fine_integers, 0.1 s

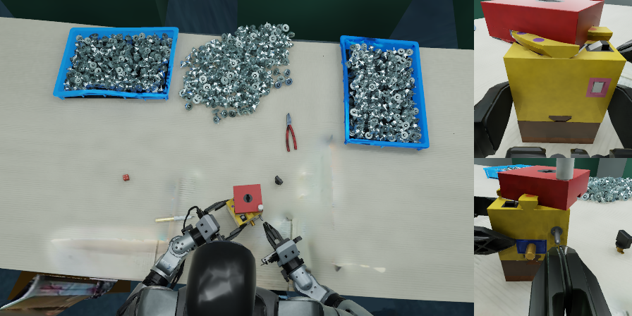R 211 -85 73, 81 59 -7, 59 -81 0, 0. L 239 1 63, 58 -81 -8, -81 -59 0, 72. Camera 42 -8 1158, 31 1 -95, 7 -100 1
21122,-8480,7295,-19341,-6282,-18012,0,23900,53,6294,17320,-8848,15958,7206

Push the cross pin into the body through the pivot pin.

21216,-8287,7352,-19316,-6274,-17994,0,23904,53,6294,17323,-8846,15963,3145
